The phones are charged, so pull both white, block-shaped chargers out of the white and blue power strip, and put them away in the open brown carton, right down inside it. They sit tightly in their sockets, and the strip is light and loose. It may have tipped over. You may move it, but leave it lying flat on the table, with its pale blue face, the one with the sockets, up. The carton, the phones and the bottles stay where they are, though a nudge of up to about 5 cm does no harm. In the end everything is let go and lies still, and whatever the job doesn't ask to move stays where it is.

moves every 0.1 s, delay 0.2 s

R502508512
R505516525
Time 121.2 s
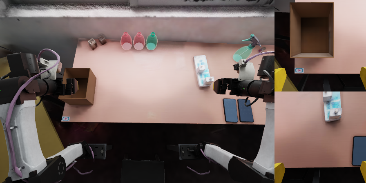C570 R599638307500590544600501499094 L421639306501590544600498501094

R506520531
R507524537501499500500
R508522539503499500500
R507521540504499500500
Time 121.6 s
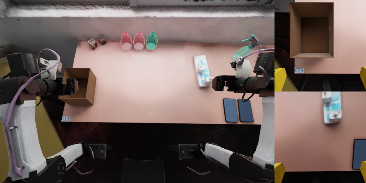C570 R600643313500590543600501499094 L421639306501590544600498501094

R508522543504499500500
R507523543504499500500
R507523543504499500500
R506523543504498500500
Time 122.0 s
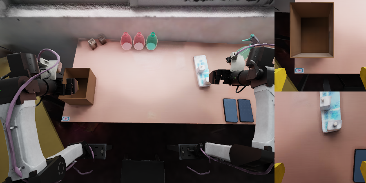C570 R603651324500590544600501499094 L421639306501590544600498501094

R506523544504498500500
R506522543504498500500
R506520544504498500500
R505516546505498500500
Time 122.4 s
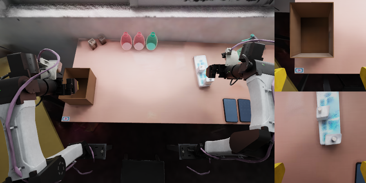C570 R606660336500590544600501499094 L421639306501590544600498501094

R505513547506497500500
R505514546506497500500
R504516545505497500500
R504517545505497500500
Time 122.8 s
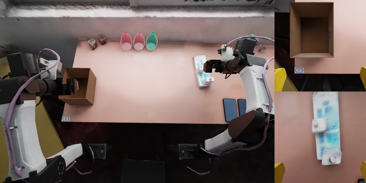C570 R608668348500590544600500499094 L421639306501590544600498501094

R503518545505497500500
R503519544505497500500
R502519544504497500500
R501521543504497501500
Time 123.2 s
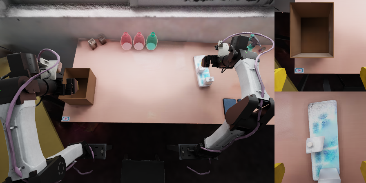C570 R611676360500589546600500500094 L421639306501590544600498501094

R500523542504497501500
R499524539503497501500
R497516528503497501500
R495515525502497501500
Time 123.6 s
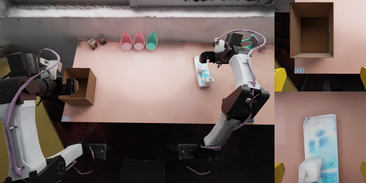C570 R613684372500588547600500500094 L421639306501590544600498501094

R495513522502497501500
R495513525503497501500
R495517520
R494516516
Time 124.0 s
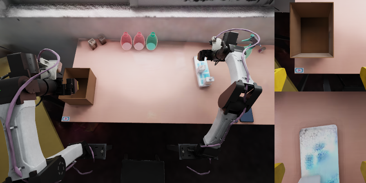C570 R613689380500587549600499501094 L421639306501590544600498501094

R494512515
R495508514
R495505511
R495506510
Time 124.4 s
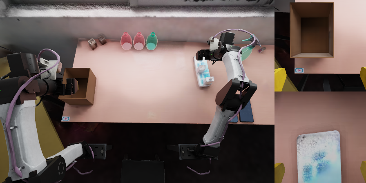C570 R613694383500587549600499501094 L421639306501590544600498501094

R494508510
R494509511
R494510509
R494508506
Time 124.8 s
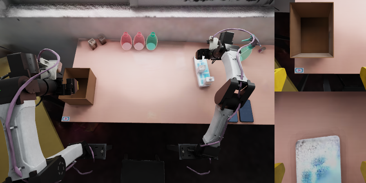C570 R613695386500587550600499502094 L421639306501590544600498501094

R494505504
R494503504
R495503504
R494503504
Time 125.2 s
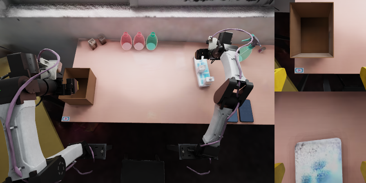C570 R613696387500587550600499502094 L421639306501590544600498501094

R495504503
R496504501
R498502500
hold
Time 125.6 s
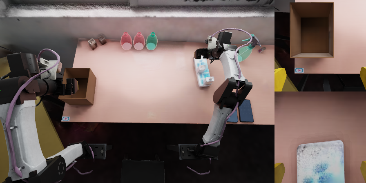C570 R612697388499587550600500503094 L421639306501590544600498501094

hold
hold
R500509501498501500500
R500518502496501499500
R500525501495501499500
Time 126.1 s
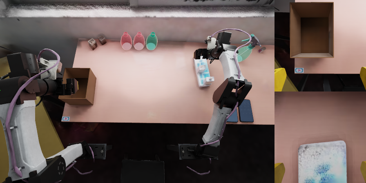C570 R612697388498587550600501503094 L421639306501590544600498501094

R499530497493500499500
R500522495494501499500
R502516497496501499500
R503512498497501498500
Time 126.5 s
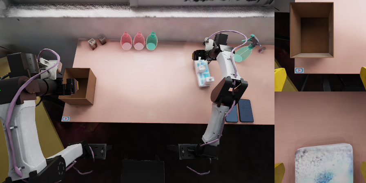C570 R611704389497588547600501504094 L421639306501590544600498501094

R503512499498501498500
R503511498497501498500
R502512497497501498500
R502512498497501498500
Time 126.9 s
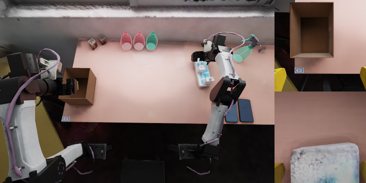C570 R611707389497589545600502504094 L421639306501590544600498501094

R502512497497501498500
R502513498497501498500
R502511497497501499500
R502507498
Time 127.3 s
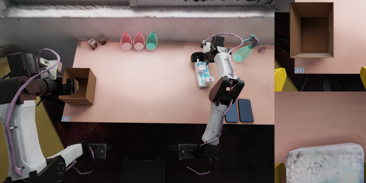C570 R611710389497590543600501504094 L421639306501590544600498501094

R502504497
R502502497
R502502497
R502502497
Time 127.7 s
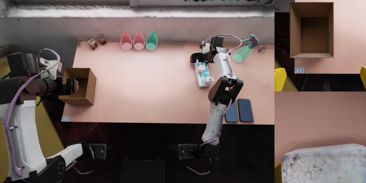C570 R611712389497590543600501504094 L421639306501590544600498501094

R502502497
R502502498
R501501499
hold
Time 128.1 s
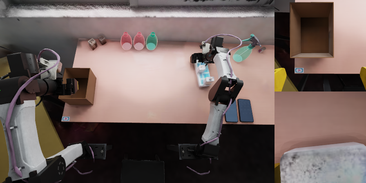C570 R611712388498591542600501503094 L421639306501590544600498501094

hold
hold
hold
R500500500501500500460
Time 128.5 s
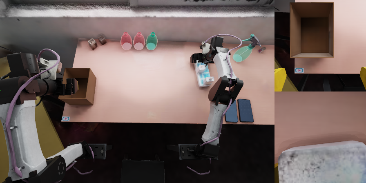C570 R611712388498591541600500503094 L421639306501590544600498501094

R500500500501500500460
R499501500501500500460
R500501500501500500460
R500501500500500500460
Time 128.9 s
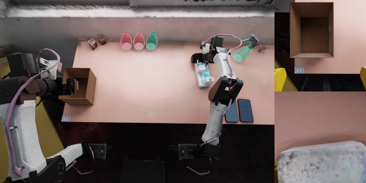C570 R612712388499591541600500503087 L421639306501590544600498501094

R498488497
R496476495
R486471486500505500490
R475466477500509500490
R467461472500512500490
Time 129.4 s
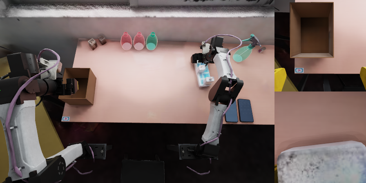C570 R611712388499591542600500502087 L421639306501590544600498501094

R462461476502513500490
R465462483506516499490
R470463484508518498490
R473462486509519498490
